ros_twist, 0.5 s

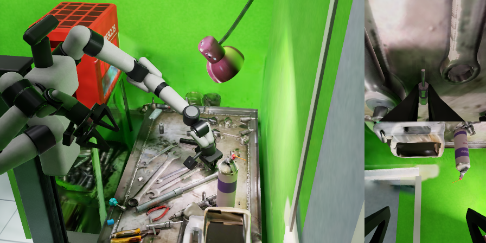R 278 -247 401, 77 1 -64, 0 100 1, 89. L 541 146 18, 17 18 -97, -69 73 1, 11. Camera 628 -1183 1077, -13 83 -54, 99 15 0

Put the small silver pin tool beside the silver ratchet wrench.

right_twist: {linear: {x: 0.000, y: 0.000, z: 0.000}, angular: {x: 0.00, y: 0.00, z: 0.00}}
right_gripper: {position: 0.089}
left_twist: {linear: {x: 0.001, y: 0.001, z: -0.001}, angular: {x: -0.01, y: 0.00, z: 0.00}}
left_gripper: {position: 0.022}
